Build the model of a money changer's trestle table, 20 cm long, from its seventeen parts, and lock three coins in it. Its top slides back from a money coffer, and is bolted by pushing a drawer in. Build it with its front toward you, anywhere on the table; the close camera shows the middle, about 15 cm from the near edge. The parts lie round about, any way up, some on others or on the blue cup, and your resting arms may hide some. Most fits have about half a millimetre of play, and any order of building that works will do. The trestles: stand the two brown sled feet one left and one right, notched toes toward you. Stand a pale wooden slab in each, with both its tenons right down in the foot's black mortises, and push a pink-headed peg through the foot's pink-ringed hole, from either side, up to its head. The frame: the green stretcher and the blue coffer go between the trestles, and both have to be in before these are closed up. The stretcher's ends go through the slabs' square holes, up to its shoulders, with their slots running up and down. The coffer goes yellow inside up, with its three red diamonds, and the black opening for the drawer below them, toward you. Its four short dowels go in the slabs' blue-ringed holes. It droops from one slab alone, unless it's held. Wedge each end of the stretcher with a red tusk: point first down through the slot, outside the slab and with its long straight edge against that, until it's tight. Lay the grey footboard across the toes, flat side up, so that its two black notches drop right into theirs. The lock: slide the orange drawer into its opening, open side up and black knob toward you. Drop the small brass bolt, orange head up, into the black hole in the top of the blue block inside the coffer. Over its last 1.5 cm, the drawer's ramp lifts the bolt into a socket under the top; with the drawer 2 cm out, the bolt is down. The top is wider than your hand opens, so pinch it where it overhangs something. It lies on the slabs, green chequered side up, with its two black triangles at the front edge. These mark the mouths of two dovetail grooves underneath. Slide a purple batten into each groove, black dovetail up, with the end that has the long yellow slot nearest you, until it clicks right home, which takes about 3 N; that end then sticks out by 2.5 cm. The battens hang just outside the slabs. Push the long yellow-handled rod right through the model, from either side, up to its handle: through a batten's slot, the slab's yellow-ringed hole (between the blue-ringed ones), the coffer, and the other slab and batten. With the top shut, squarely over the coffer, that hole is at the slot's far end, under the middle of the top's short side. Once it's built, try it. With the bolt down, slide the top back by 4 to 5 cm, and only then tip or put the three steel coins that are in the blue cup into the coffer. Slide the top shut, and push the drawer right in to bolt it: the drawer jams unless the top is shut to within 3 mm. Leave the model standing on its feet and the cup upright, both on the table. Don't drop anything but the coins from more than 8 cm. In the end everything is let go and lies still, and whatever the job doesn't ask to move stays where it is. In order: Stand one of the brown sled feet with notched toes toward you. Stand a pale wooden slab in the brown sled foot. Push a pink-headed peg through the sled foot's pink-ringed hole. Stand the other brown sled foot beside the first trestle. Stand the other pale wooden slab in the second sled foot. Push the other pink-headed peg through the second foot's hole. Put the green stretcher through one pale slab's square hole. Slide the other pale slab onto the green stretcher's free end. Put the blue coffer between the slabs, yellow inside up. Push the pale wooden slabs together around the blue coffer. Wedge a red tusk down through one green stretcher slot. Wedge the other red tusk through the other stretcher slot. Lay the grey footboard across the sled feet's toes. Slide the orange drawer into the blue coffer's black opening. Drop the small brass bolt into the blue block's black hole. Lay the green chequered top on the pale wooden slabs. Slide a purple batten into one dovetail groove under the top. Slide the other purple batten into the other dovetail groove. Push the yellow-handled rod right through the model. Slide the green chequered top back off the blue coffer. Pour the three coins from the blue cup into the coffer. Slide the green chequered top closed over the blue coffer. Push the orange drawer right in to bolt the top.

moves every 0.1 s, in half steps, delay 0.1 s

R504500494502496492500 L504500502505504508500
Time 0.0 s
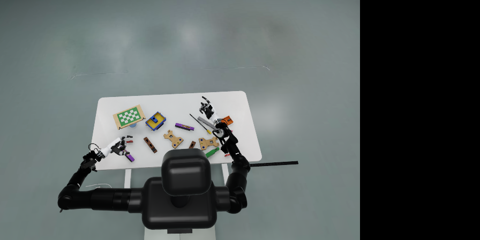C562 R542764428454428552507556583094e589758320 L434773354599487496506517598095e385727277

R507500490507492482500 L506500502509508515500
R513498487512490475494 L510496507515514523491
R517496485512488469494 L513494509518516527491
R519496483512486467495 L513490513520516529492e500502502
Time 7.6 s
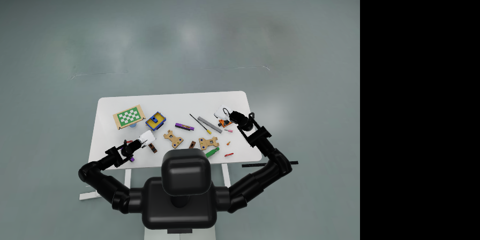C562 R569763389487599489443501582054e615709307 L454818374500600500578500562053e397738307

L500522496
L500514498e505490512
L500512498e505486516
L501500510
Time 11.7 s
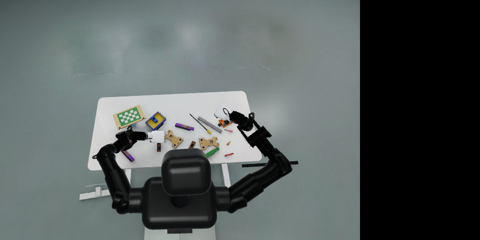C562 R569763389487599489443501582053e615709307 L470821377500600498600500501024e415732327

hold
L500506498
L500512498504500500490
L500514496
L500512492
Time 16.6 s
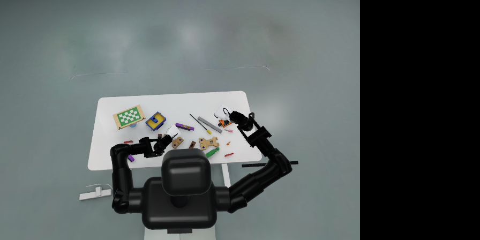C562 R569763389487599489443501582053e615709307 L496818384500600500570500572055e430738332

hold
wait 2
L498510500
L498516500
L500518498
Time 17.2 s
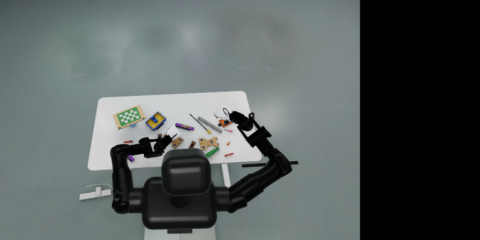C562 R569763389487599489443501582053e615709307 L495820384500600500569500572055e430739331

L502512498
L502510498
L502512498
L502514498
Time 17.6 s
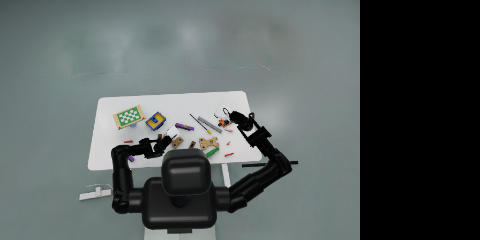C562 R569763389487599489443501582053e615709307 L495822384500600500569500572055e430741331

L502514498
L502512498498500498500
L502506498498500500460e498514494
L502502498500500500460e498512494
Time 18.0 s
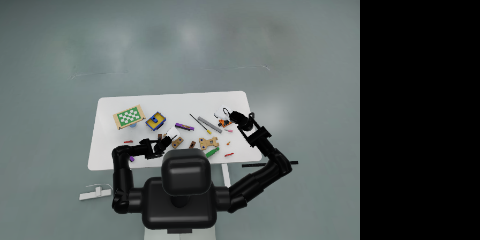C562 R569763389487599489443501582053e615709307 L495823384501600499569500572042e431742331

L500504496500500500463
L500504498500500500463
L500502498500500500463
L500502498
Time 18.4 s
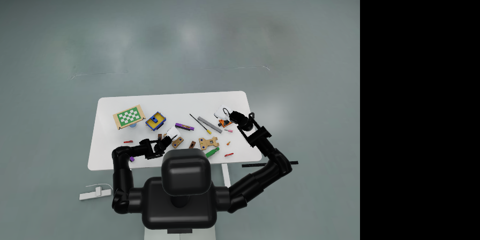C562 R569763389487599489443501582053e615709307 L495824384501600499569500573042e431743330

L500502496
L500502496
L500502498
L500502498
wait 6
L500488498
L500474498
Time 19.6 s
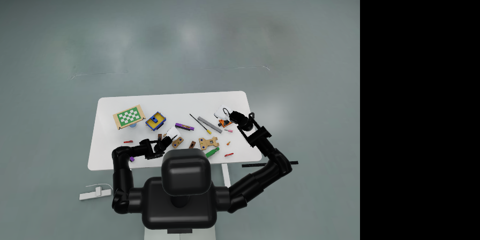C562 R569763389487599489443501582053e615709307 L495824383501600499569500572043e429742330

L494450502497496490490
L490436505493492480490
L476442507492488473490
L474452504490486469490
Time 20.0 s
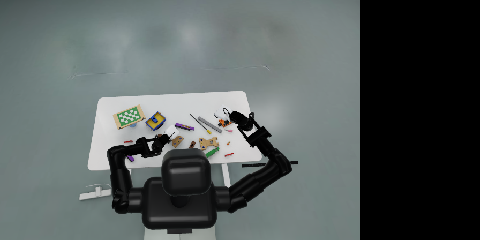C562 R569763389487599489443501582053e615709307 L495813383514599494565496575043e423739329

L468464502488484469490
L470470500488484467490
L470474500488486467490
L470478498488486467490
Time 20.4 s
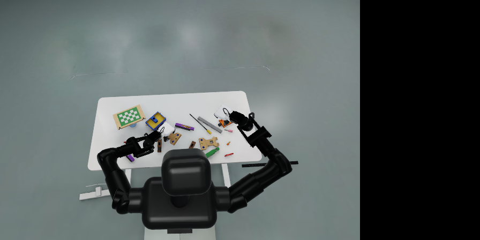C562 R569763389487599489443501582053e615709307 L491806382538592487556489582043e413738323

L470480498488484467490
L470482498486484467490
L470484498486484469490
L468484500488484469490
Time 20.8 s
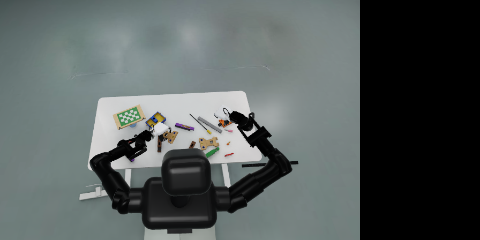C562 R569763389487599489443501582053e615709307 L486801381560578484544485589043e406739317

L470486498488486467490
L470490498488484467490
L470492498486484467490
L472494498486486469490
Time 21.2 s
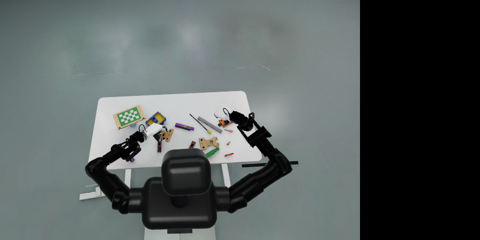C562 R569763389487599489443501582053e615709307 L482798380579559484531485594043e401742311

L470494500488484469490
L472494498488484467490e490526467
L472498496486484467490
L474506492484486469490
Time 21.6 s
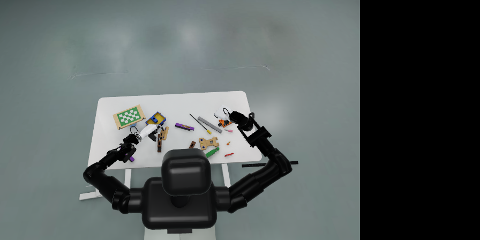C562 R569763389487599489443501582053e615709307 L477795381592538489517488598043e399745305

L476506493486486469490
L476504495486486467490
L478512495488486469490
L482514497490488473490
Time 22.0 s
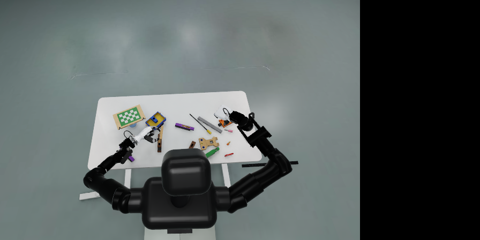C562 R569763389487599489443501582053e615709307 L472795380599515496505494600043e399750301

L488512497491492479490
L492510498495494486490
L494510500497496490490
L496510500497496492490
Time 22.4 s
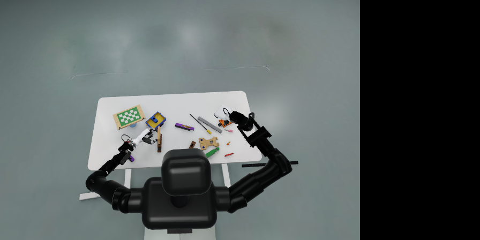C562 R569763389487599489443501582053e615709307 L470798379600503499501499600043e400754299

L496508502497496492490
L496508502498496492490
L498504502
hold
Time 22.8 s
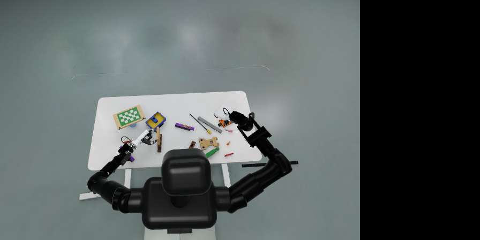C562 R569763389487599489443501582053e615709307 L469800379600499502498501600043e402756298

L500496504
L500496504
L500496504
L500496504
L500496504
L500496502
L500496502
L500496502
L500496502
L500496502
L500496502
hold
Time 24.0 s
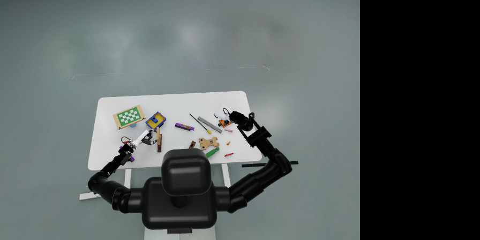C562 R569763389487599489443501582053e615709307 L469800379600499502498500600043e402756298

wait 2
L498502502
L498506502502502502490
L498506502
L502504500
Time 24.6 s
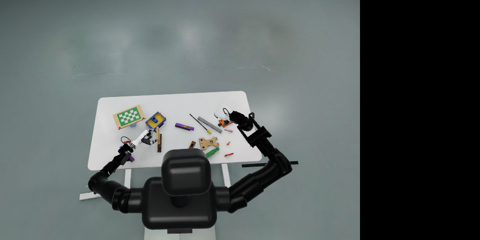C562 R569763389487599489443501582053e615709307 L469800380600499502498499600043e402756298

L502504498
L502504498
L502502498
L502502496
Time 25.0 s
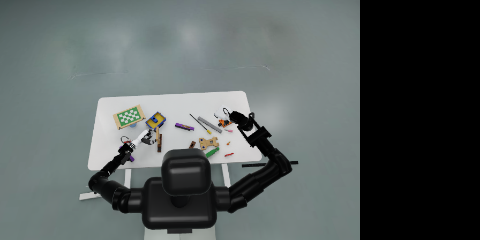C562 R569763389487599489443501582053e615709307 L469800380600499501499499600043e402756298

L502502496
L502504498
L502504498
L502504498
L502504498
L502504498
hold
